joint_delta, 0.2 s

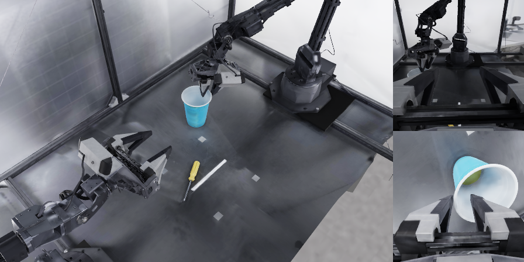R joints -28 -6 31 -1 53 -89, 163 -162 120, 9 17 -98, 46 86 20, 25. L joints 0 -55 68 0 -15 0, 6 175 308, 2 -100 3, -100 -2 2, 57. Camera -390 471 912, 45 -47 -76, -72 -69 0

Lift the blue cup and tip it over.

R502515512501491502499
